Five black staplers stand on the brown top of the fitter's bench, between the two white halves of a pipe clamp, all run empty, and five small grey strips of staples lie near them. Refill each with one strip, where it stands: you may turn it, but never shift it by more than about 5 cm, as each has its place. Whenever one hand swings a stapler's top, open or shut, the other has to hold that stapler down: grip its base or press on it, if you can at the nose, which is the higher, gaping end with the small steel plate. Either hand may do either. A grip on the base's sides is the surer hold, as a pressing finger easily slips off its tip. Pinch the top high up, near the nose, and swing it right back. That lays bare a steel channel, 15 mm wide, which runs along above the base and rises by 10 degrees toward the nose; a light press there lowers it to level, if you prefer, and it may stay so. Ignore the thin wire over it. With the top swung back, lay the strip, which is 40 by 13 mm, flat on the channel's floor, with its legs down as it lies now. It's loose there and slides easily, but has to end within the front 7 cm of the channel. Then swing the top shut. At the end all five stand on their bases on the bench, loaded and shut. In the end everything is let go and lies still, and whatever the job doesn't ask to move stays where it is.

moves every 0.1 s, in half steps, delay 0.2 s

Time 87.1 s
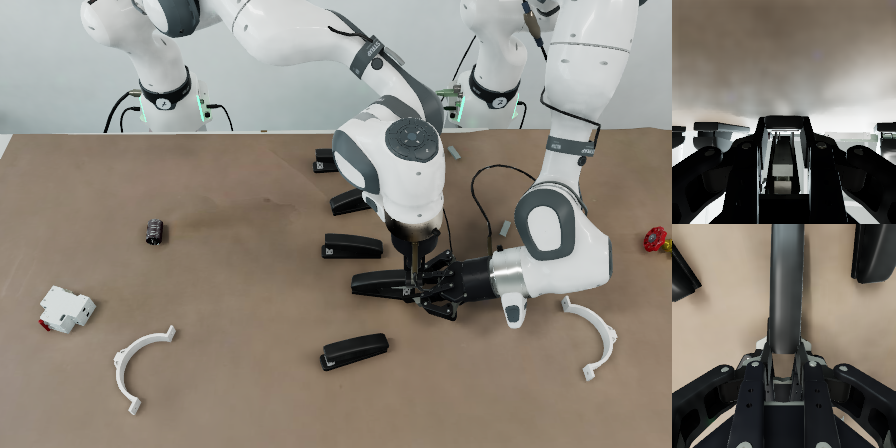C555 R536708362513599497510501600026e445622450 L533721362416553510488501401029e597609446

R504530499 L503498498
R504530499 L503498498
R504530499 L503498498
R502528499 L503498498
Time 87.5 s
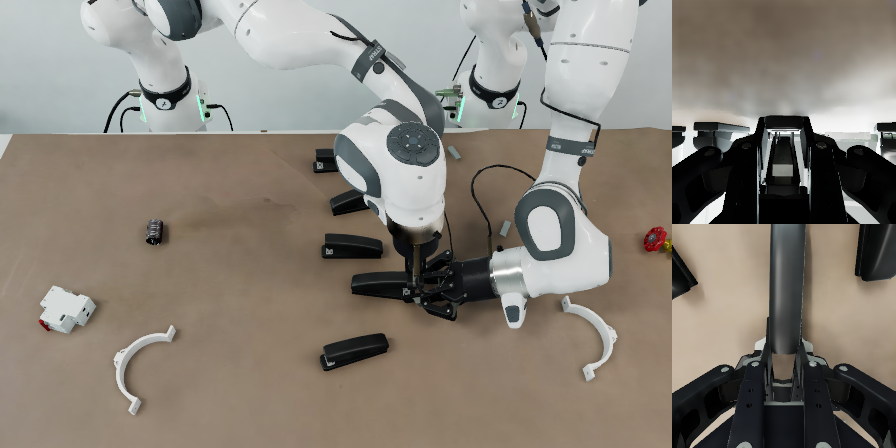C555 R537710362513599497510502600026e446623450 L533721362416553510488501401029e597609446

R502524499 L503498498
R500522500 L503498498
R500520500 L504498499
R500518500 L504498499
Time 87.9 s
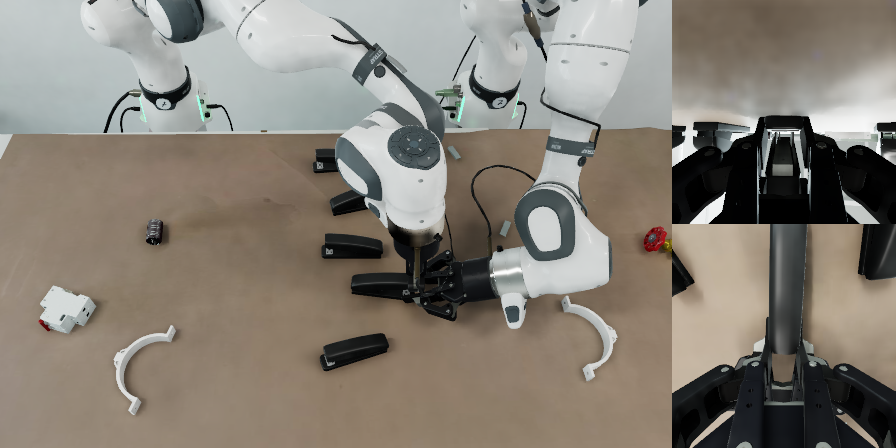C555 R537712362513599497509502600026e446624450 L533721362416553510488501401029e597609446

R500518500 L504498499
R498516501 L504498499
R497514499 L504498499
R496510501 L504498499
R496508501 L503498498
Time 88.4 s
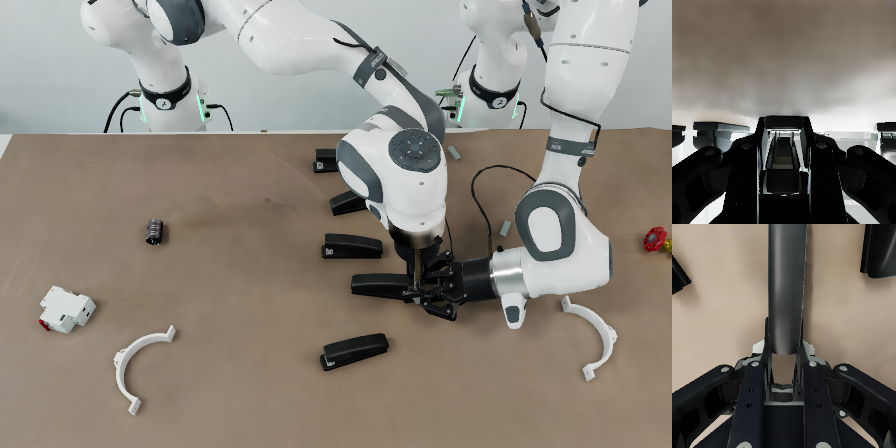C555 R537713362514599497510501599026e447625449 L533721362416553510488501401029e597609446

R496508501 L503498498
R497504499503502501532 L502498499497498499529
R498498501503502501532 L500500500497498499529
R494486502503502501532 L509494499497498499529
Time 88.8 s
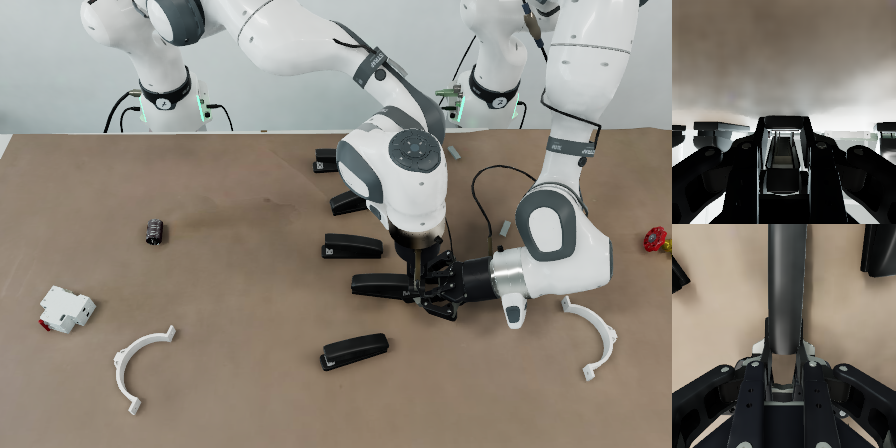C555 R538713362514599497510501599026e447625449 L533721362416553510488501401029e597609446

R491472501503500501522 L517490503499500498520
R478440495502498499510 L535476506499502498509
R466414491502498496500 L552462509
R444408480505492490500 L549436513501506497500
